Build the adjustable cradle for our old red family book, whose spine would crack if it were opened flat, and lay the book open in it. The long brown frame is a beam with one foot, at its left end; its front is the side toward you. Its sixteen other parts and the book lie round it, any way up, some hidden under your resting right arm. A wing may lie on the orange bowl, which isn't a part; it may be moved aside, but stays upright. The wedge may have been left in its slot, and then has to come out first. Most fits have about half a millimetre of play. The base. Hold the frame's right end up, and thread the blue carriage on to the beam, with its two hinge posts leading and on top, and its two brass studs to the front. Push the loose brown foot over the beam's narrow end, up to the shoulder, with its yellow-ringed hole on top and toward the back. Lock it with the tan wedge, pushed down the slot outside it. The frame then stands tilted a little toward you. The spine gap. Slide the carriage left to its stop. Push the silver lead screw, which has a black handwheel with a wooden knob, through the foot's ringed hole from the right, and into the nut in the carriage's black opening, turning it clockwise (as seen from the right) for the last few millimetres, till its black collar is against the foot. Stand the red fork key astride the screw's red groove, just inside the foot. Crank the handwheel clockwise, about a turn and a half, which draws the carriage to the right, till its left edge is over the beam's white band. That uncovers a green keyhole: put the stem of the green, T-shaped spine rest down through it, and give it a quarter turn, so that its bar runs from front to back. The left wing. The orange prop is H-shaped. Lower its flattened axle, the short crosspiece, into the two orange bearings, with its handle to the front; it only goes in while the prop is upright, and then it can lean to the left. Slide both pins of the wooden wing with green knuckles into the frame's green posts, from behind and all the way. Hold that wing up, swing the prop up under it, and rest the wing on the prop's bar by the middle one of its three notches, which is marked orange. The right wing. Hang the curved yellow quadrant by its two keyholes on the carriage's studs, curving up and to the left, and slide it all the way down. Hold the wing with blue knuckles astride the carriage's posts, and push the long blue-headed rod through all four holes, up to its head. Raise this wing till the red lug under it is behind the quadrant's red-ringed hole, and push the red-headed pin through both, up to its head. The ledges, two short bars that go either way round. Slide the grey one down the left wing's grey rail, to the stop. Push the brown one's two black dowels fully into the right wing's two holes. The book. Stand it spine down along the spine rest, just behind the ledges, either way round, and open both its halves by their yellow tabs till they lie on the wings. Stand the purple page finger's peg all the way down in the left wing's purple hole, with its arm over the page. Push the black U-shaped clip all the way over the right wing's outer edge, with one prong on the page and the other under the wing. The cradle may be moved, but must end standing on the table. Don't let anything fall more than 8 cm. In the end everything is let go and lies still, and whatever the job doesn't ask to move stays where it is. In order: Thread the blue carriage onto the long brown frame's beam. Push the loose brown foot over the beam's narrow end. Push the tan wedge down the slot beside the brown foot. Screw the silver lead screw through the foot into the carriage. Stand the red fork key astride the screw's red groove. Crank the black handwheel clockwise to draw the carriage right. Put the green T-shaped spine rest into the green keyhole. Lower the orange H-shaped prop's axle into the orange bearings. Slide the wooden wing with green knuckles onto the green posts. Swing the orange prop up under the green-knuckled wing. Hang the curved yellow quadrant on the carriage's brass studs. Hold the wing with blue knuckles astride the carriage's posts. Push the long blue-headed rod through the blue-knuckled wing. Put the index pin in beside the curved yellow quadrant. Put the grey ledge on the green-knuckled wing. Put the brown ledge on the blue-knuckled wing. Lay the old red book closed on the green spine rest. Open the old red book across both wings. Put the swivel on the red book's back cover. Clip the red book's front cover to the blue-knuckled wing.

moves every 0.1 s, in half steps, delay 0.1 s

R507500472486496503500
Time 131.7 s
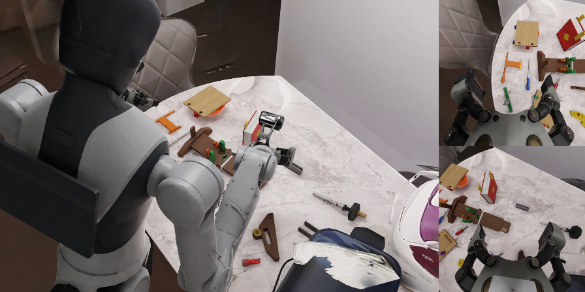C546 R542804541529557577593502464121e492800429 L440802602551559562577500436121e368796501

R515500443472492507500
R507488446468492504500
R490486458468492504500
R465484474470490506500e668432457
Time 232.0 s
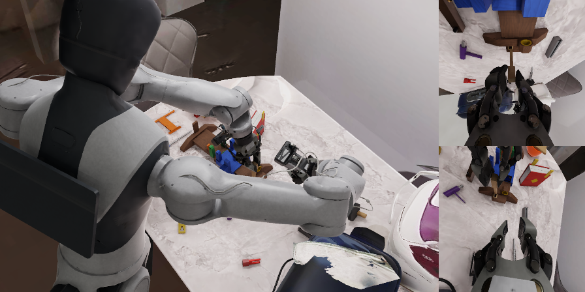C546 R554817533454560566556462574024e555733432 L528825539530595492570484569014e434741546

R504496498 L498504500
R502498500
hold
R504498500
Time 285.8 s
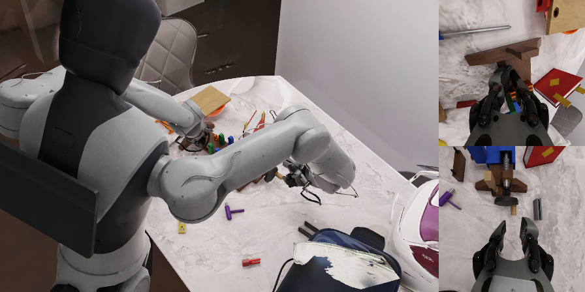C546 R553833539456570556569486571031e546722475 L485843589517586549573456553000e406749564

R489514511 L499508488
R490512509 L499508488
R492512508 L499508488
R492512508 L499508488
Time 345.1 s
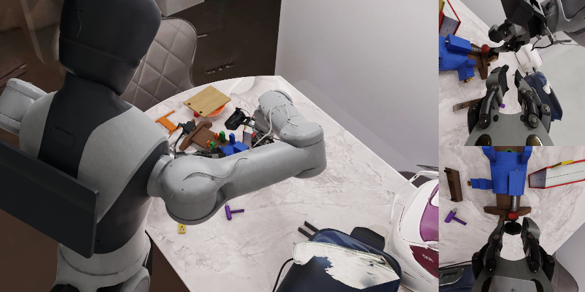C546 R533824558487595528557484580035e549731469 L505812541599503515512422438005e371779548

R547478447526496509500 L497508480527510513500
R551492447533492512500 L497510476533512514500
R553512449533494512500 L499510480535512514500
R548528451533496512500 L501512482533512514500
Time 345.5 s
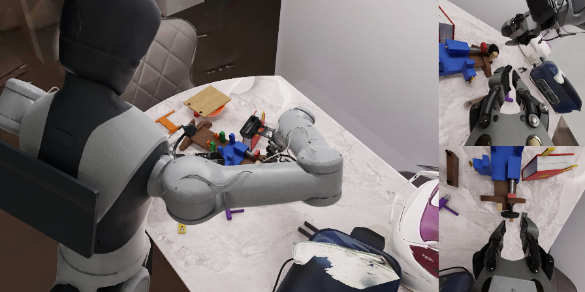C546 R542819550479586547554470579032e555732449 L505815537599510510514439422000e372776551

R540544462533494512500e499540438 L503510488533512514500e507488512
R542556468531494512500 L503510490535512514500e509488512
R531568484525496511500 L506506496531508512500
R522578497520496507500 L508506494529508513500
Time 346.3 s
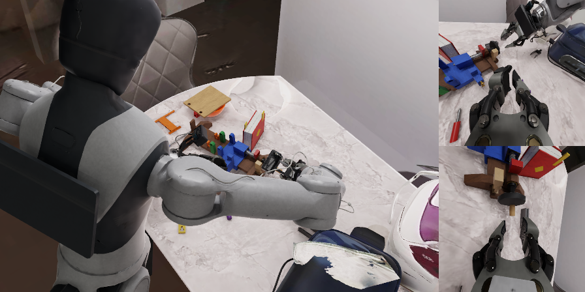C546 R552837547467562571553450568032e554745444 L507819534596526504509481402000e377770557

R490510507 L512508501535512514500
L512512501535512514500
L512510503535510514500e531480512
L512512503535510514500e533480510
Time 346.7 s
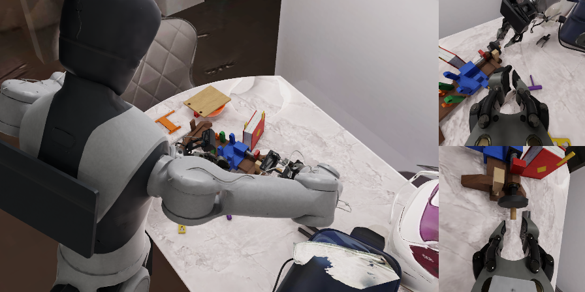C546 R551839549466562571553450569032e554747447 L509822534594535504502507400000e384765561

L514510503535512514500
L512512507535512516500
L515510509535510514500
L515510509537510514500
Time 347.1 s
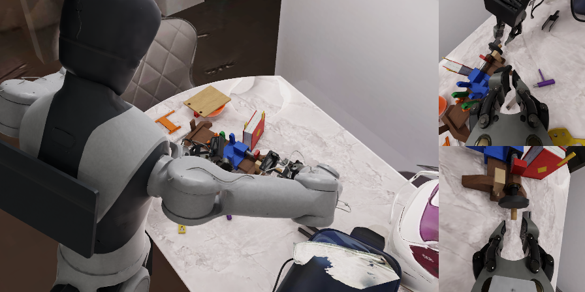C546 R551839549466562571553450569032e553747447 L511824535590544507492531405000e392760563

L514510507537512514500
L515510509535512514500e540476500
L515512511535510514500e540480496
L517512513535510514500
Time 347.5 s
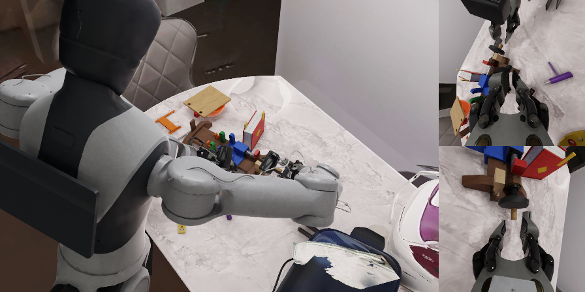C546 R551839549466562571553450569032e553747447 L514827537585551512481553417000e401754563

L519510513537512514500
L519510519537512514500
L519510519535512516500
L521510523535510516500
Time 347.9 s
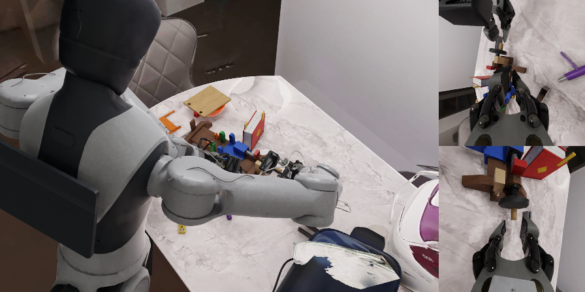C546 R551839549466562571553450569032e553747447 L518830539581556519468569435000e411749561

L525508525537510514500
L526510529537510514500e539490478
L526510533537512514500e535494478
L515506523520506507500
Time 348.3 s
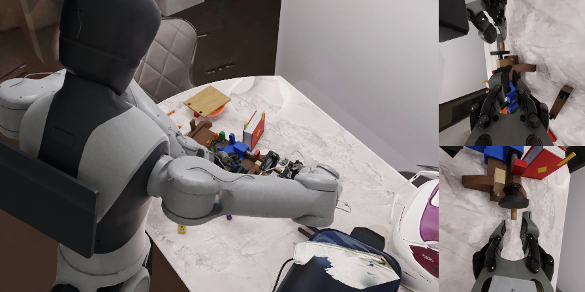C546 R551839549466562571553450569032e553747447 L523832544576559528455579457000e420745557

L513506519516504505500
L515508523518504507500
L517506521518504507500
L511504517512504505500
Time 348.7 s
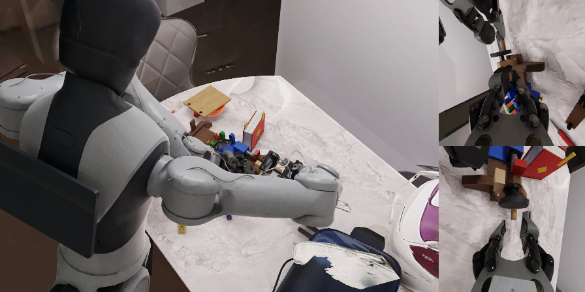C546 R551839549466562571553450569032e553747447 L526833548574559532450581469000e424745554

L505506510506502502500
L502510508
L500516502502500502500
L500516502
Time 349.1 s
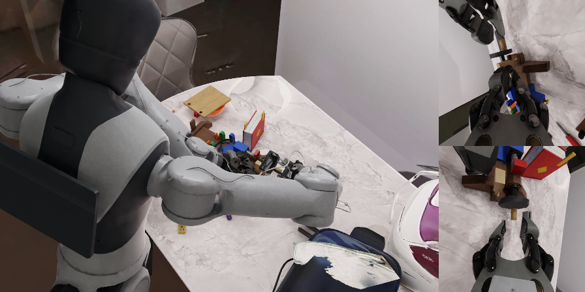C546 R551839549466562571553450569032e553747447 L527835550574558534448581474000e426746552

L500516502504502502500e494522496
L498512502e490522499
L498508502
hold
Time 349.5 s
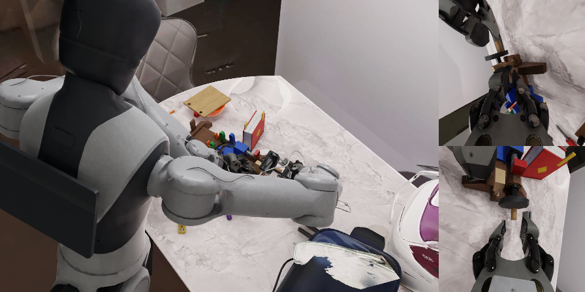C546 R551839549466562571553450569032e553747447 L528837550574558534447581476000e425749551

hold
hold
hold
R498506506502498500500 L496508498
R495510514 L494516496
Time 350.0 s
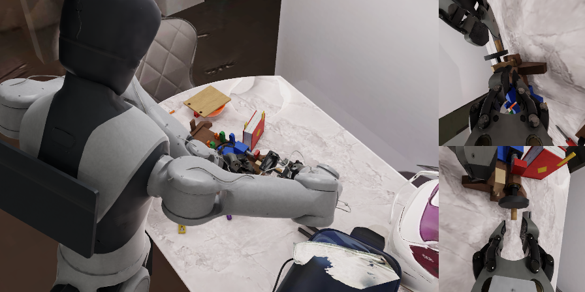C546 R551839549466561571553450568032e553747448 L528838550574558535447581476000e425749551

R491516517 L494516498
R491512517 L498512500
R495510512 L500506500
R496506508 L498506500
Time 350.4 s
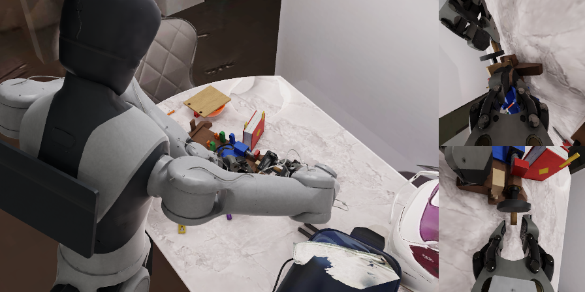C546 R549842552465561571553450569032e552749451 L527840550574558535447581475000e425751551

R496506508 L498506500e492514500
R498502506 L498504500e490516501
R498500502 L498504502
L496506502
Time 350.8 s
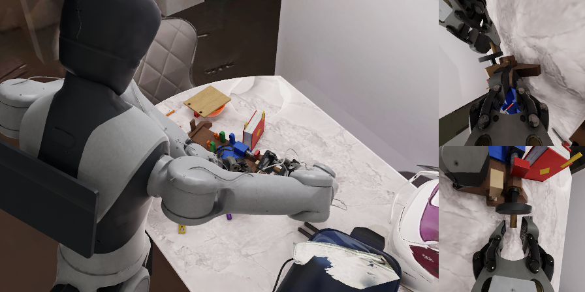C546 R549843553465561571553450569032e552750452 L527841549574558534447581476000e424753551

L494508500498498502500
L494508500
L492510500
L492508500
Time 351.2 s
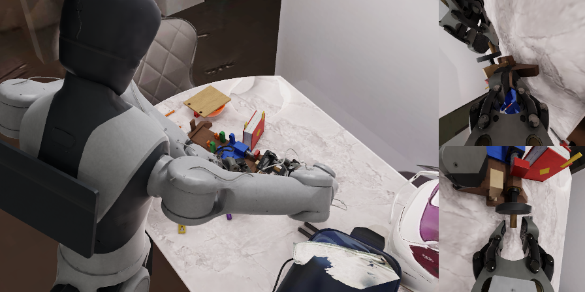C546 R549843553465561571553450569032e552750452 L527841549573559534447581475000e424753550

L492508500
L492508500
L494508500
L494508500
L494508500
L494508500
L494508500
L494508500
L494508500
L494508500
L494508500
L494508500
R500500500500500500467 L494508500
R500500500500500500467 L494508500
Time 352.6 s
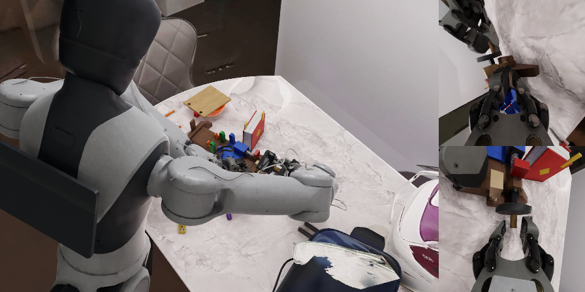C546 R549843553465561571553450569025e552750452 L527841549574558535447581475000e424753550

R500500500500500500481 L494508500
R500500500500500500486 L494508500
R500500500500500500486 L494508500
R500500500500500500486 L494508500
L494508500
L494508500
L494508500
L494508500
L494508500
L494508500
L494508500
L494508500
L494508500
L494508500
L494508500
L494508500
L494508500
R496504494 L494508500
R489508487 L494508500
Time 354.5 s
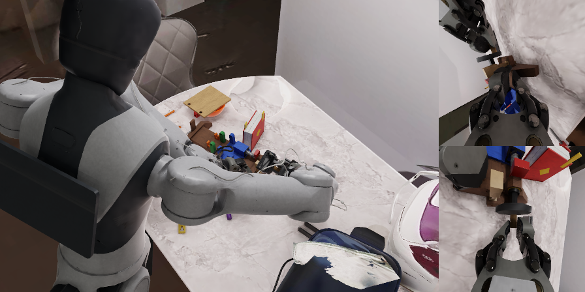C546 R549843553466561571553450568014e552750452 L527841549574558535447581475000e424753550

R485508483 L494508500
R485504481 L494508500
R487498483 L494508500
R489494485 L494508500
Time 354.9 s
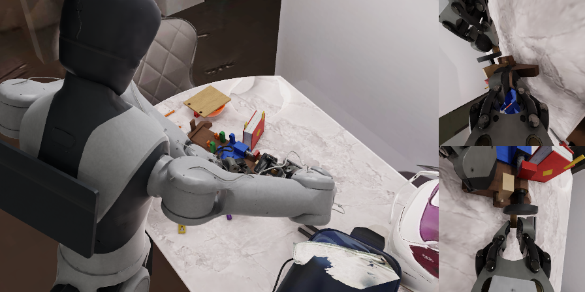C546 R546843550466561571553450568014e553749449 L527841549574558535447581475000e424753550

R491490486 L494508500
R491486488 L494508500
R494484492 L494508500
R496482494 L494508500
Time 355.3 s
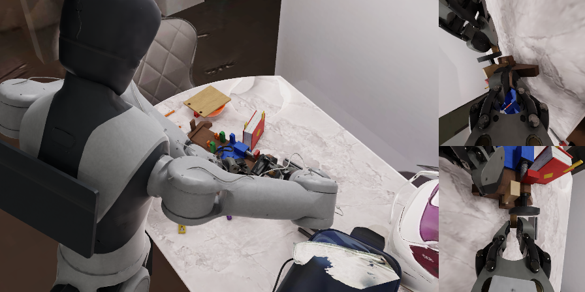C546 R544841548466561571553450569014e553748446 L527841549574558535447581475000e423754550

R498478496 L494508500e490510503
R500478498 L494508500e490512503
R504478502 L494508500
R506478506 L494508500
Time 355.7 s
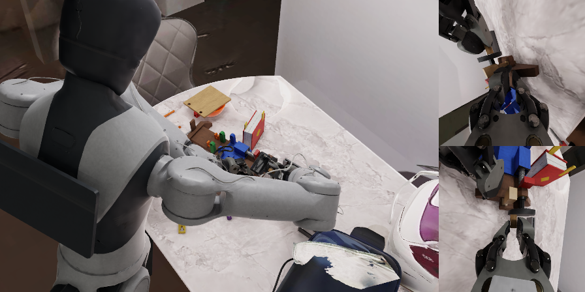C546 R544838547465561571553450569014e554746444 L527841549574558535447581475000e423755551

R509480510 L494508500
R509482512 L494508500
R513484513 L494508500
R515486515 L494508500
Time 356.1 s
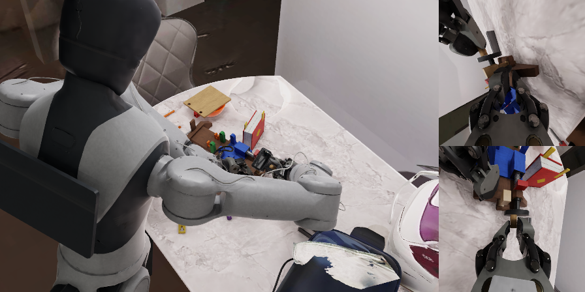C546 R545835548465561571553450569014e554744443 L527841549574558535448581475000e423755551

R515490517 L494508500
R515494515 L494508500
R509498510 L494508500
R509500510 L494508500
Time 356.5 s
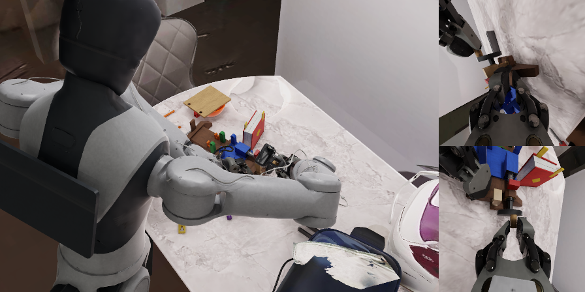C546 R547833551465561571553450569014e554744445 L527841549574558535448581475000e423755551

R511502511 L494508500
R509504512 L494508500
R509506510 L494508500e490510503
R507508510 L494508500e490512503
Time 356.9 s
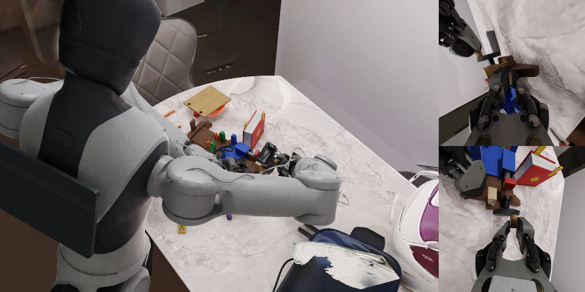C546 R549833553466561571553450569014e554745447 L527841549574558535447581475000e422755551

R506508508 L494508500
R502506504 L494508500
L494508500
L494508500
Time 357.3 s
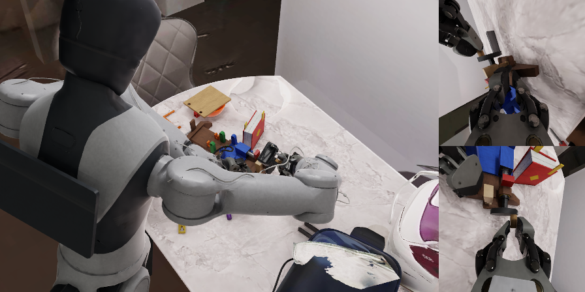C546 R550834554466561571553450568014e554746449 L527841549574558535448581475000e422756551

L494508500
L494508500
L494508500
L494508500
L494508500
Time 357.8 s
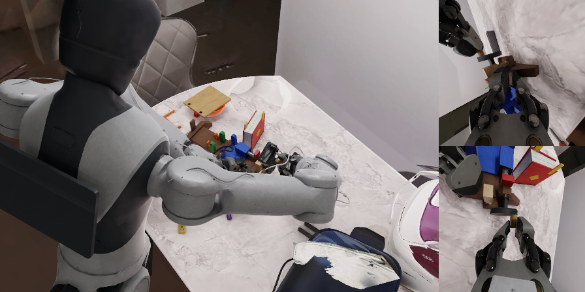C546 R550835554466561571553450569014e554746449 L527841549574558535448581475000e422756551

L494508500
L494508500
L494508500
L494508500
L494508500
R504508504 L494508500
R506516506 L494508500
R504520504 L494508500
R502522502 L494508500
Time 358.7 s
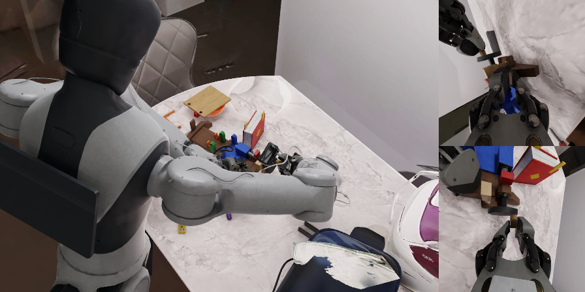C546 R550836555465561571553450569014e553747451 L527841549574558535448581475000e422756551

R500522498 L494508500
R498524496 L494508500
R494522492 L494508500
R491520490 L494508500
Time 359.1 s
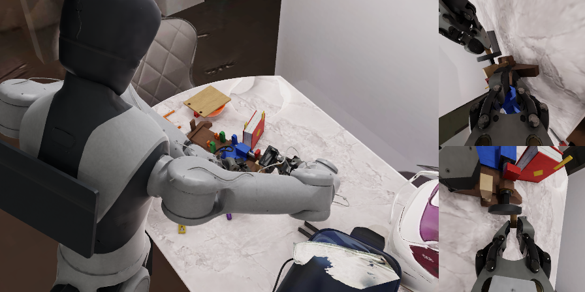C546 R550840555466561571553450568014e552749452 L527841549574558535448581475000e422756551

R491516486 L494508500
R489516485 L494508500
R487510483 L494508500
R487506483 L494508500
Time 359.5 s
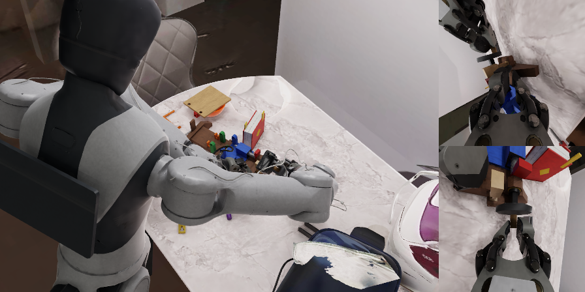C546 R548843553465561571553450569014e552750452 L527841549574558535448581475000e422756551

R489500483 L494508500
R489498485 L494508500
R489492485 L494508500
R491488486 L494508500
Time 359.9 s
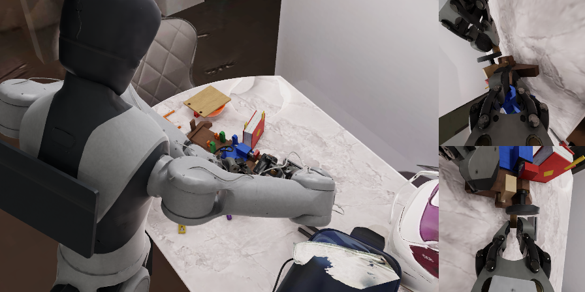C546 R546843550465561571553450569014e553749449 L527841549574558535448581475000e422756551

R491484488 L494508500
R493482490 L494508500
R496480494 L494508500
R500478496 L494508500
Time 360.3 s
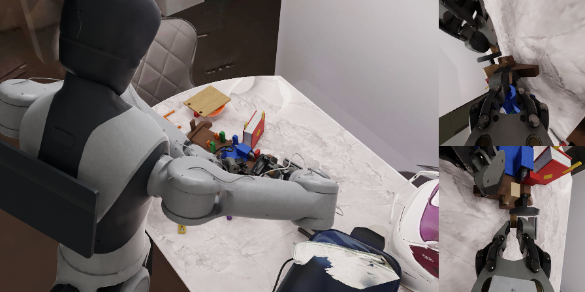C546 R544841547465561571553450569014e554747445 L527841549574558535448581475000e421756551

R500484498 L494508500e490510501
R502486500 L494508500e490510501
R504484502 L494508500
R504482504 L494508500
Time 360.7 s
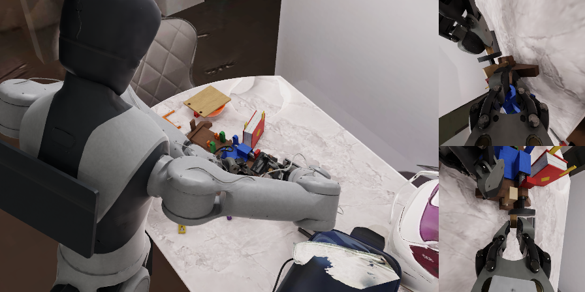C546 R544838547465561571553450569014e554746444 L527841549574558535447581475000e421757551

R506484504 L494508500
R506484506 L494508500
R506486504 L494508500
R506490504 L494508500
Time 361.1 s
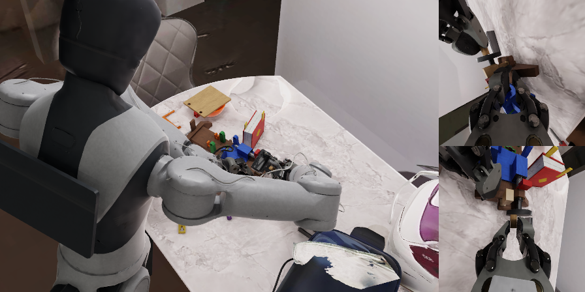C546 R544836547465561571553450569014e554745443 L527841549574558535447581475000e421757551

R504494502 L494508500
R504496502 L494508500
R504496502 L494508500
R504496502 L494508500
R504496502 L494508500
R504496502 L494508500
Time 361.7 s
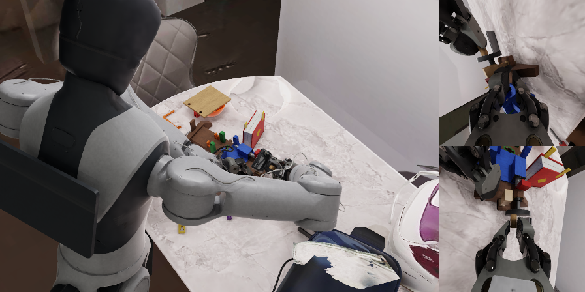C546 R544835547465561571553450569014e554745443 L527841549574558535447581475000e421757551

R502496502 L494508500
L494508500
L494508500
L494508500
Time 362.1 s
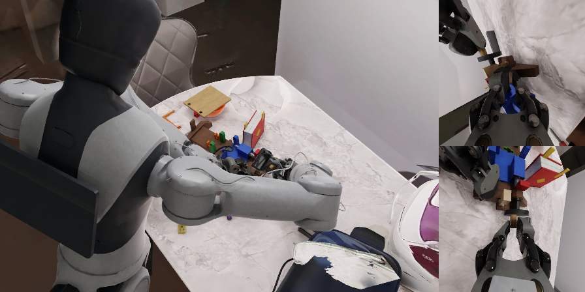C546 R545835548465561571553450569014e554744443 L527841549574558535447581475000e421757551

L494508500
L494508500
R500500500500500500518 L496502500
R500500500500500500518 L498498500
R500500500500500500515 L500494500500500500500
L500494502
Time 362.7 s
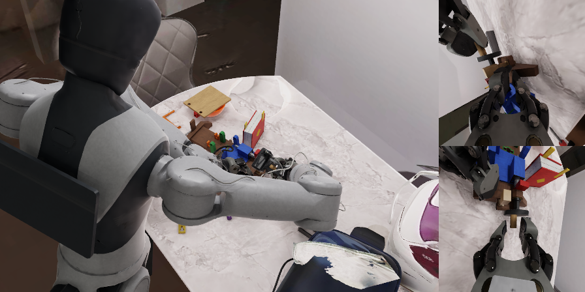C546 R545835548465561571553450569029e554744443 L526841549573559535447581475000e421757551

L502496502
L502496502
L502496502
L502496502
L502496502
L502496502
L502496502
hold
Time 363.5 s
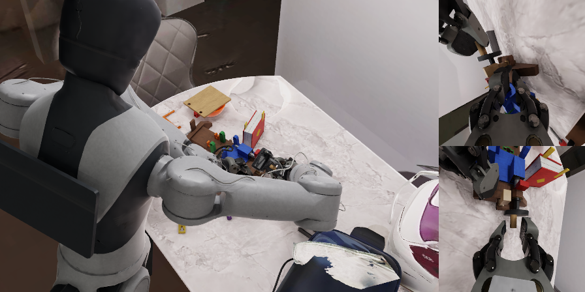C546 R545835548465561571553450569031e554744443 L526841549573559535447581475000e420757551

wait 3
L496490498
L492478494
L484460493
L479446489
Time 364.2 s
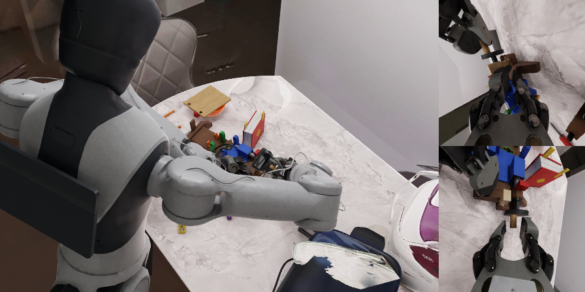C546 R545835548465561571553450569031e554744443 L525838548573558535447581475000e420755553

L488464495
L498488496
hold
hold
